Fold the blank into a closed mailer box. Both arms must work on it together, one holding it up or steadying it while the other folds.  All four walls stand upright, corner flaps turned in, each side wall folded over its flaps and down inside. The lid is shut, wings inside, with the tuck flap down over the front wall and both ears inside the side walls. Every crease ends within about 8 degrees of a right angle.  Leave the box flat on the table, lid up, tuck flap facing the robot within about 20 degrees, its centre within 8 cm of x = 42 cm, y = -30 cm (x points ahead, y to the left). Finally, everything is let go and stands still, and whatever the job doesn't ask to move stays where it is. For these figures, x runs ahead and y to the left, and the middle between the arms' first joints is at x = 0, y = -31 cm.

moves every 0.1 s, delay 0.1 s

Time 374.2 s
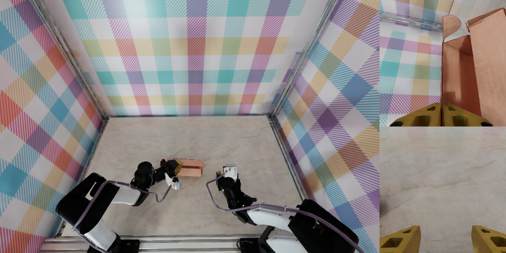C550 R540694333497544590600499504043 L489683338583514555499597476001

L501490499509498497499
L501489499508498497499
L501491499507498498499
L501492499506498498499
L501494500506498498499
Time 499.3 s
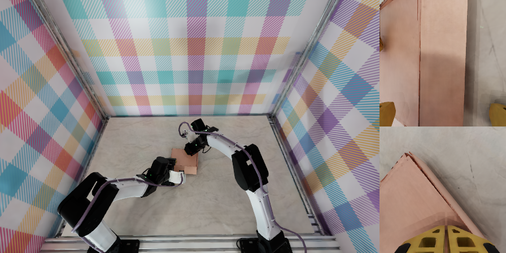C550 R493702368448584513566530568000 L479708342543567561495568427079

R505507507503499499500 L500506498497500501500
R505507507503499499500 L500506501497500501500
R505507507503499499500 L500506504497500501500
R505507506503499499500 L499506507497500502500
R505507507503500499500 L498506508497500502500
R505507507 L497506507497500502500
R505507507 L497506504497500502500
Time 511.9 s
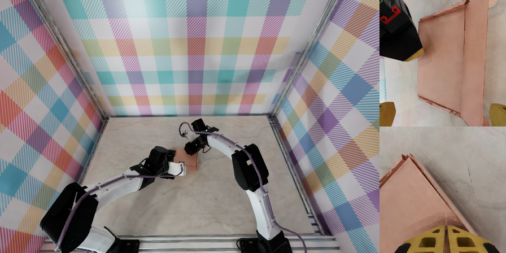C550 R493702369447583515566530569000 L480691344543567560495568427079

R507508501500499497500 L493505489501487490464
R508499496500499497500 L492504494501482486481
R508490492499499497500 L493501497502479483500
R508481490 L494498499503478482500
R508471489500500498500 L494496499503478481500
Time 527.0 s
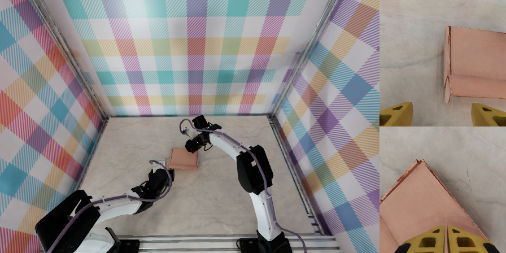C550 R494694369447583518566527570000 L467695341510554584599489496049

R499532495497500498500 L509501516496503494500
R499533495497500498500 L508510507497503497500
R499535494496500498500 L508513507498503497500
R500534494496500498500 L507517507499502497500
R500532493495500497500 L507516507500502496500
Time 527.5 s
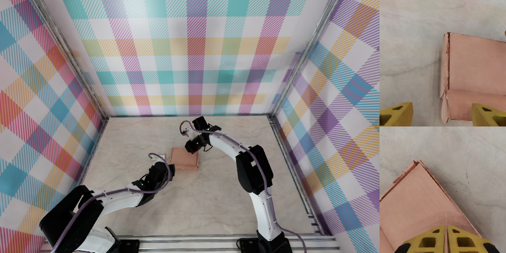C550 R494696369447582519566527570000 L468696345511557581599485497049

R500531493495500497500 L506516505501502495500
R500530493495500497500 L505517503501502496500
R500530493495500497500 L505513503501502496500
R500530493495500497500 L506511504501503496500
R500530493495500497500 L506509505501503496500
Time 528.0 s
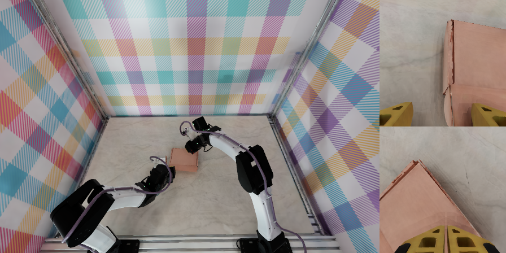C550 R494696369447582519566527570000 L468702344511558581599485497049

R500529493495500497500 L506511504500503496500
R500522495496500498500 L505513503499503497500
R500510498 L504511503499503497500
R500507499 L504510502499502498500
R500507498 L503509502498502498500
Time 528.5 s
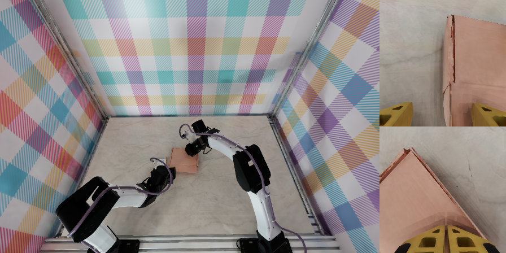C550 R494702368448584516566528570000 L468704345512557581599484496049

R501507498 L503508502498502498500
R501507498 L503508502499502498500
R501507498 L503508502499502498500
R501507498 L503508502499502498500
R501507498 L503507502499502498500
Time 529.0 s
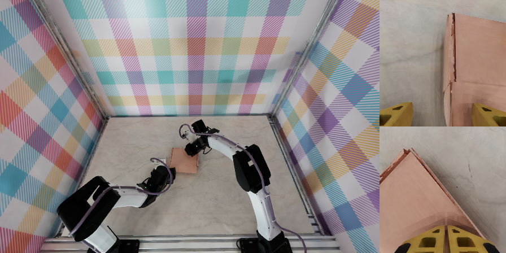C550 R494702368448584516566528570000 L468705345512557581599485496049

R501507498 L503506502499502498500
R501507498 L503505502499502498500
R501507498 L502503502499502498500
R501506498 L502503502499502498500
R501506498 L502503502
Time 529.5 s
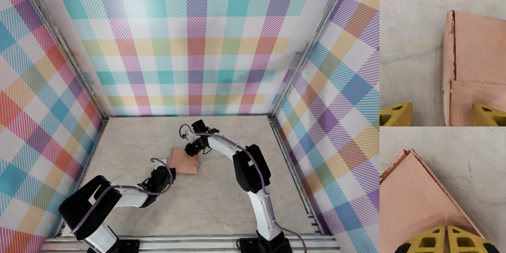C550 R494702368448583517566528570000 L468706345512558581599484496049

R501506498 L502503502
R501506498 L502503502
R501506498 L502503502
R501506498 L502503502
R501506498 L501503502
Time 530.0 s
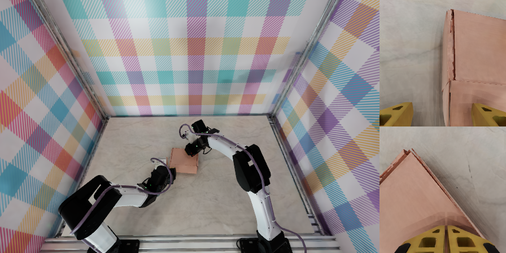C550 R494702368448583517566528570000 L469706345513558580599484496049

R501506498 L501502502
R501506498 L501502502
R501506498 L501502502
R501506498 L501502502
R501506498 L501502502
R501506498 L501502502
R501506498 L501502502
R501506498 L501502501
R501506498
R501506498
R501506498
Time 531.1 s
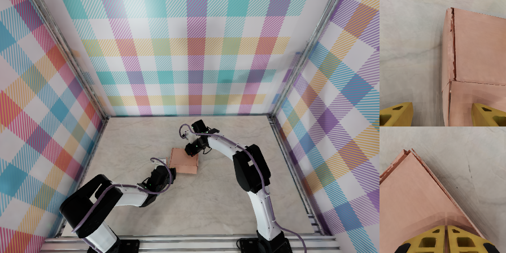C550 R494702368448583517566528570000 L469706345514558580598483495049

R501506498
R501506498
R501506498 L496507499494501505513
R501506498 L492514497489501511513
R501506498 L493520495484502517507
R501506498 L497522494481502520500
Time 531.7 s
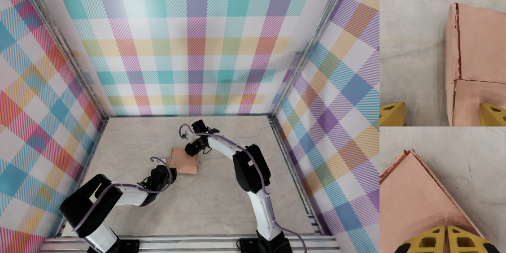C550 R494702368447583517566528570000 L468708345512562578599485496061

R501506498 L503519497481503520500
R501506498 L505516497483503519500
R502506498 L502511496488503516500
R502506498 L501506496492502511500
R502506498 L500503498496502508500
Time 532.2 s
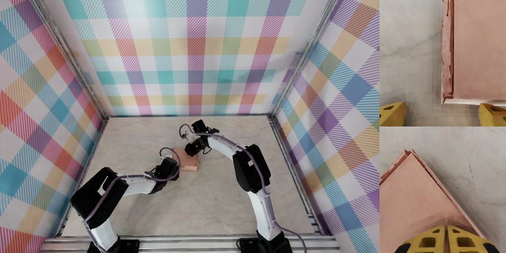C550 R494702368447583516566528570000 L470712348505574567600498495061

R502506498 L502499502498501506500
R502506498 L504497505500501504500
R502506498 L503497504500501504500
R502506498 L504496506500501504500
R502506498 L505496508500501504500
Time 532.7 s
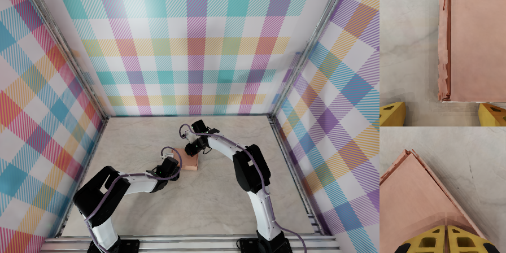C550 R494702368447583516566528570000 L471713348504576565600500494061

R502506498 L505495508500501504500
R503507498 L504495506501501503500
R503507497 L504494505501501503500
R503506497 L504494505
R503506497 L504494505
R503506497 L504494504
R503506497 L504494504
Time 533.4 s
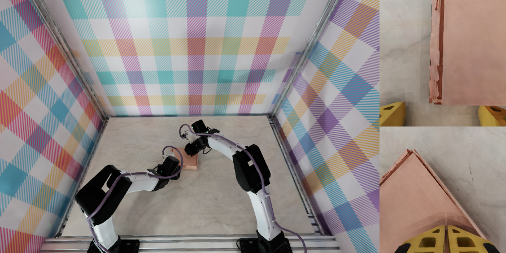C550 R493702368447583517566528570000 L471714349503576565600502493061

R503506497498500498500 L503494504
R503506497498500498500 L502494504
R503506497498500498500 L502494504
R503506496498500498500 L502495505
R503506497498500498500 L502495505
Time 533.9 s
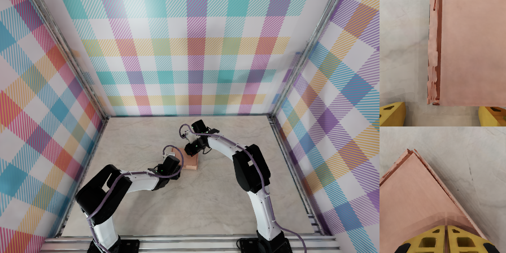C550 R493702368446583517566528570000 L472714349503577564600503493061

R503506497498500498500 L501495505
R503506497498500498500 L501495505
R503506497 L501495505
R503506497 L502495504
R504506497498500498500 L502495504
R503506497498500498500 L501495505
R503506497 L501495505
R503506496498500498500 L501495505
R503506497498500498500 L501495504
R503506497498500498500 L501495505
R503506496498500498500 L501495504
R503506496498500498500 L501495504
R503506496498500498500 L501495504
R503506496498500498500 L501495504
R504506496498500498500 L501495504
R504506496498500498500 L501496503
R504506496498500497500 L501497502
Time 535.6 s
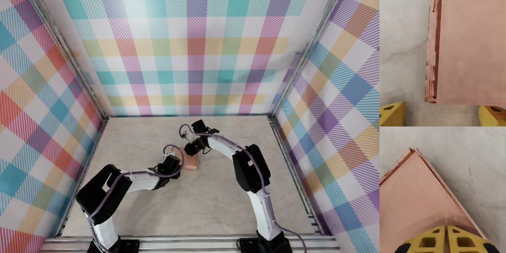C550 R493702368446583517566528570000 L472713350502576565600504493061

R504506496498500497500 L502498501
R504506496498500497500 L501498501
R504507494497500497500 L498496493501500498500
R505508493496500497500 L495495484501501497500
R506500492496500496500 L494493480500509496460
R507492492495500496500 L492491478498517496460
R507484493496500496500 L493490480497524497476
